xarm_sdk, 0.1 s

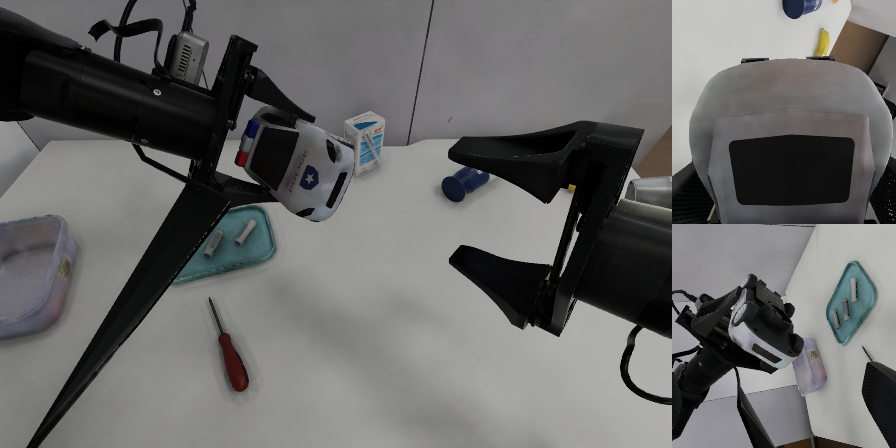R 188 -122 268, 68 70 -22, -12 -20 -97, 100. L 300 30 236, 21 -82 -53, 46 -39 80, 79. Camera 3 -15 465, 66 -2 -75, -2 -100 1
right.set_servo_cartesian([188.3, -121.7, 267.7, -103.0, -2.9, -43.3])
right.set_gripper_position(850)
left.set_servo_cartesian([299.6, 29.7, 235.8, 123.6, 17.3, 25.6])
left.set_gripper_position(675)

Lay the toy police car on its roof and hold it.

right.set_servo_cartesian([193.4, -92.5, 276.8, -95.3, 8.2, -40.6])
left.set_servo_cartesian([295.2, 41.5, 268.3, 113.3, 13.1, 21.9])
left.set_gripper_position(324)
